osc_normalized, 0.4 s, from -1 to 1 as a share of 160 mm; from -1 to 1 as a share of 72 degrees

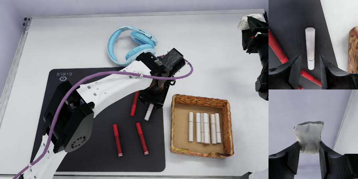R 503 -357 216, 100 -5 -6, -6 1 -100, 37. L 305 -45 28, 17 -6 -98, -35 -94 -1, 34. Camera 10 -17 737, 44 5 -89, 2 -100 -4

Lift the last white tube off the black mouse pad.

[0.000, 0.000, 0.000, 0.000, 0.000, 0.000, 1.00, 0.000, -0.003, 0.004, 0.000, 0.000, 0.000, 0.29]
